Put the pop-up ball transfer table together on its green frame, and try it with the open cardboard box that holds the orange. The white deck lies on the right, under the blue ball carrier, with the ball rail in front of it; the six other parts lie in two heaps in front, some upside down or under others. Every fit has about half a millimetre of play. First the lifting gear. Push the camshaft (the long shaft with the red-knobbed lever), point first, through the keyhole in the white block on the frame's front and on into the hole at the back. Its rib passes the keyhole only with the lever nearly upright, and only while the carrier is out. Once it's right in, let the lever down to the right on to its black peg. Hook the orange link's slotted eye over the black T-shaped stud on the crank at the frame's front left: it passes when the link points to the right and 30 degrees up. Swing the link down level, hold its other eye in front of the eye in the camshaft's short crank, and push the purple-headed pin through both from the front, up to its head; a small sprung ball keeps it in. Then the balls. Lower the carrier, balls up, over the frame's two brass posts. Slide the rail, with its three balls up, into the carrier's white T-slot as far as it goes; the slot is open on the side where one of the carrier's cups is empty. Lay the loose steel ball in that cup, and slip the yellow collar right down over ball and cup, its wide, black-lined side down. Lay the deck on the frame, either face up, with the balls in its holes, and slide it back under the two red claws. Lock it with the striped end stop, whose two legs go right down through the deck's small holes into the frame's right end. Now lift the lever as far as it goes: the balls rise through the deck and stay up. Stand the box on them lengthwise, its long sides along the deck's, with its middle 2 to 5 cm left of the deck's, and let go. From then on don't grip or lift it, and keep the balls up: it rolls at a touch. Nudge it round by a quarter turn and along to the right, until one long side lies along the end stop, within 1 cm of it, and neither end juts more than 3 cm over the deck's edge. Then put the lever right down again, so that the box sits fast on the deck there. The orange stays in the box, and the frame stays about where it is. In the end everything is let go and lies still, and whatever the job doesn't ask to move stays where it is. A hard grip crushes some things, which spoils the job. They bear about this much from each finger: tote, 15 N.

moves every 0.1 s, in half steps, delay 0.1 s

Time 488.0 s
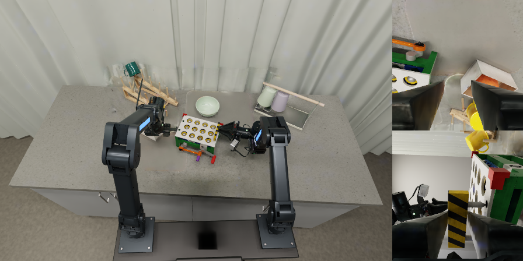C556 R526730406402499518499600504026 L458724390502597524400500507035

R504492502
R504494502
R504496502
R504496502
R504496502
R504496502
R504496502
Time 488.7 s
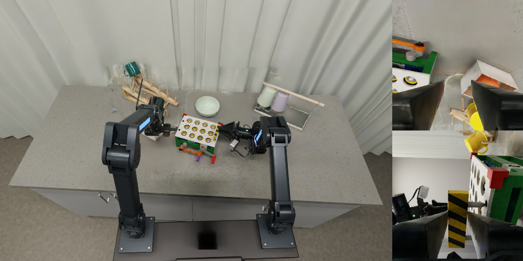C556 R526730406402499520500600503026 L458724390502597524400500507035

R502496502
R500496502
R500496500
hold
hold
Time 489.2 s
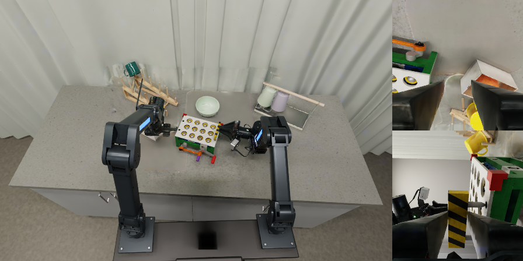C556 R526730406402499520499600503026 L458724390502597524400500507035

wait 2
R500500500
R500502500500502498490
R500504500
R498506502
R498506502
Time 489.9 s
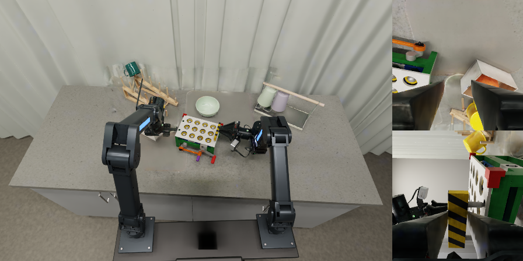C556 R526730406402500520500600502026 L458724390502597524400500507035

R498508502
R498514502
R498518500
R498518500
R498520500
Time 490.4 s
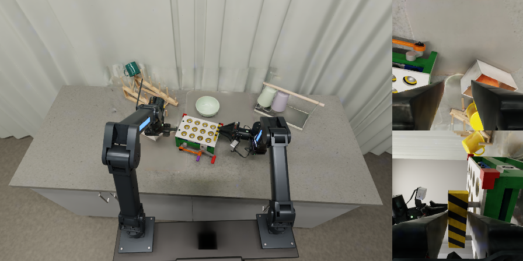C556 R526732406402500521500600503026 L458724390502597524400500507035

R498516500
R498514498
R498508498
R498504498
R498504498
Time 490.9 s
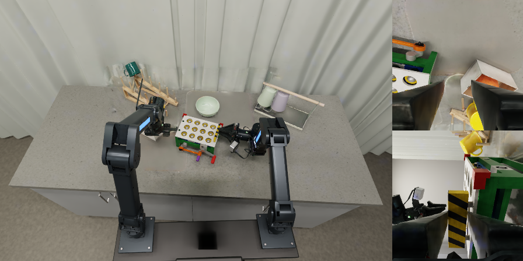C556 R526734406402500521500600503026 L458724390502597524400500507035

R498504498
R498504500
hold
hold
hold
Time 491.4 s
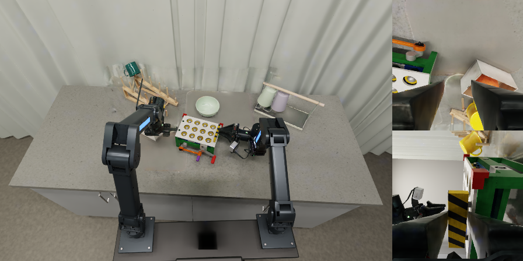C556 R526735406402500521500600503026 L458724390502597524400500507035

hold
R500500500500500500514 L515508511498506500500
R500500500500500500507 L531516520496512500500
R508500498500500500505 L564534535494524502488
R518506497 L586546546490532504488
R533508486494506498500 L584552544490532504487
R547510476494508496500 L568552533490528502493
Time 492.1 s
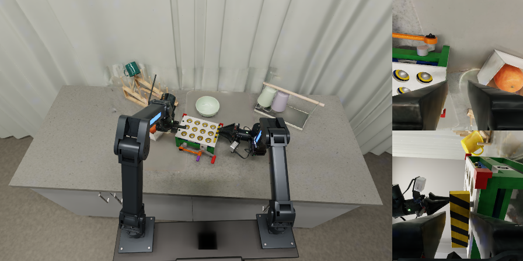C556 R528735405402500521501600503032 L473730400505598520403500524021

R534518452493518488500 L535542518492518502500
R515522437491526480500 L516532505496510502500
R494536422488530461500 L504516498
R486546417487530447500 L502508500
R484548417487518433500 L502508498
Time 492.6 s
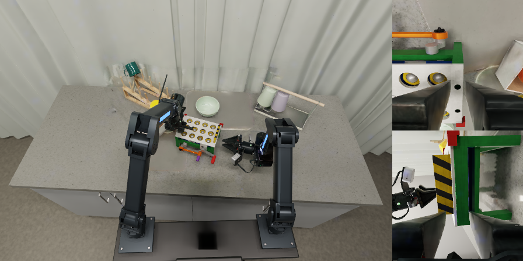C556 R531742388410524537521597488032 L477736403506598517405501531018

R488548421486508427500 L502508498
R491544437487500433500 L502508498
R491546445487494441500 L502508498
R487540469492494462500 L502504498
R481534489495496478500
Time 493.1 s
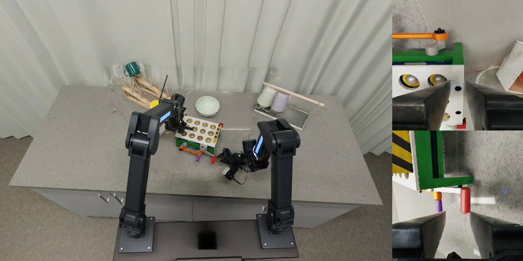C556 R527751374430564532561577480032 L477736403506598517405501531018

R484524505500500490500
R488516507
R496504508
R498496508
R500496506
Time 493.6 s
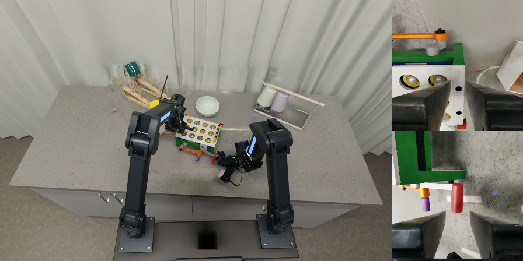C556 R524756373435570531567571480032 L477736403506598517405500532018

R500496506
R500496506
R500496504
hold
hold
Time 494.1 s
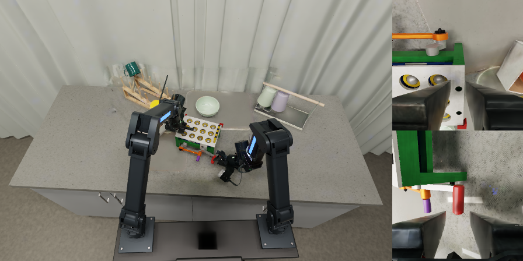C556 R524756374435569531567572480032 L477736403506598517405500532018

hold
R498502502 L500502500
R494504504 L498504498
R488512507 L498508496498498500500
R482520507 L498512496
R478524509 L498514494
R476526509498500502500 L498514494496500500500
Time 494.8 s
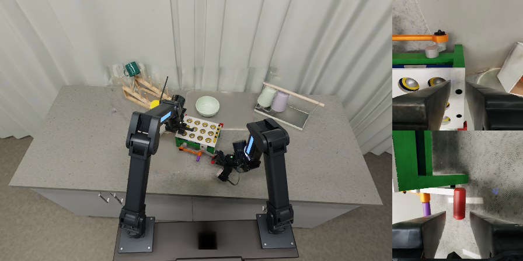C556 R522758375435569532567572480032 L477738402506599516405501532018

R478524509 L498514494
R482520507 L498514494
R486512505500500500494 L496516492496498500500
R490506504500500500494 L496520492
R494496500 L496520492
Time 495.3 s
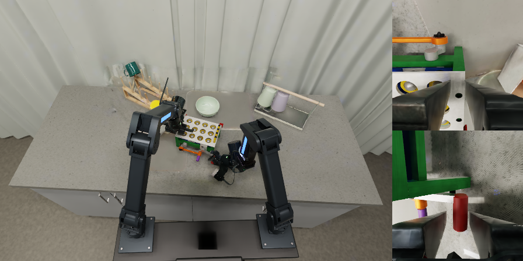C556 R517762378434568531566573480027 L477739402506599516405500532018

R496490500 L496522492
R502482498 L496522492
R504474498500498498500 L496520492
R506470498 L496520492
R506466498 L496522492
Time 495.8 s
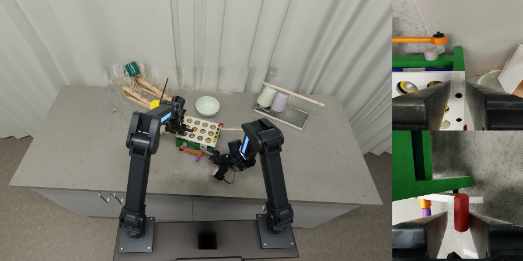C556 R518760377436570531567571478026 L477739402506599516405500532018

R504464500502496500500 L496520492
R502462500502496498500 L496520492
R500462502502496498500 L496522492
R498462504502496498500 L496520492
R496460506502496496500 L496520492
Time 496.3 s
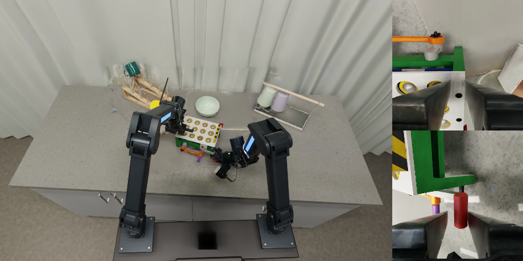C556 R521753376439573530570568477026 L477739402506599516405500532018

R494460506502496496500 L496520492
R488458507502494496500 L496522492
R481454511502494498500 L496522492
R475452513504494500500 L496520490
R469450515506492502500 L496520490494500500500
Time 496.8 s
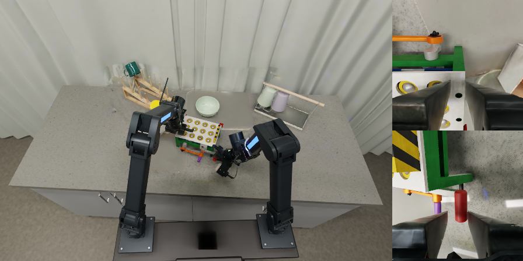C556 R523749375446580527575560473026 L477739402506599516405500532018

R465454518506492502500 L496522490494500502500
R461454520506494502500 L496522490494500502500
R459456520506494504500 L496520490
R455456522508492506500 L496520490
R453458524508492510500 L496522490
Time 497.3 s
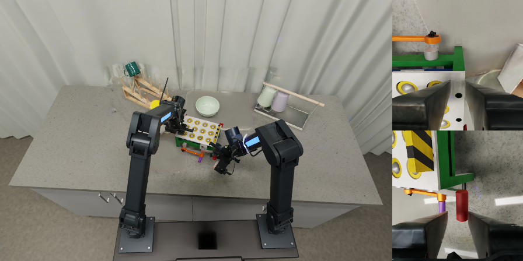C556 R523745376454585524580552471026 L477739402506599516405500532018

R453458526510492510500 L496522490
R451456528511492513500 L496520490
R449456528511492515500 L497520488
R447456529511492515500 L497520488
R446454531513492517500 L499522488494498500500
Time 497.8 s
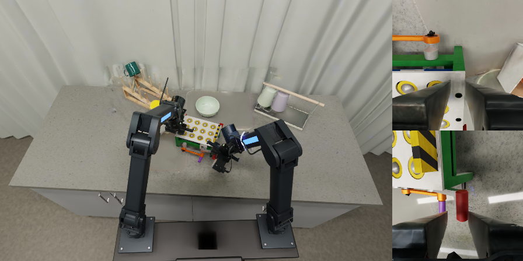C556 R522744376459589521583546469027 L477739403505599516405500532018

R446456531515492519500 L499522488494498500500
R446458531515492519500 L499520486494500500500
R448458532515490519500 L499522486494500500500
R448458532515490521500 L499522486492500500500
R450458532517490521500 L499520486492498500500
